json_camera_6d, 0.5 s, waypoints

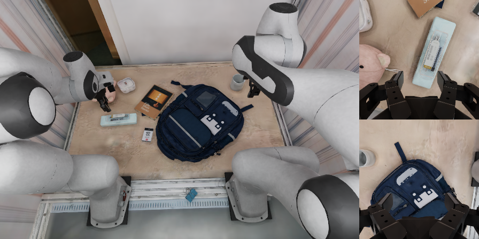R 276 -132 795, 3 48 88, 3 88 -48, 85. L -364 -74 986, 4 46 89, 40 81 -43, 56. Camera 951, -2 -48 -88
{"right": {"position": [0.276, -0.132, 0.795], "rotation": [0.999, -0.040, -0.007, 0.032, 0.876, -0.482], "gripper": 0.085}, "left": {"position": [-0.364, -0.074, 0.986], "rotation": [0.918, -0.366, 0.152, 0.395, 0.810, -0.434], "gripper": 0.056}}

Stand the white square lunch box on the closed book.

{"right": {"position": [0.276, -0.132, 0.795], "rotation": [0.999, -0.040, -0.007, 0.032, 0.876, -0.482], "gripper": 0.085}, "left": {"position": [-0.347, -0.114, 1.001], "rotation": [0.562, -0.730, 0.388, 0.827, 0.483, -0.289], "gripper": 0.056}}
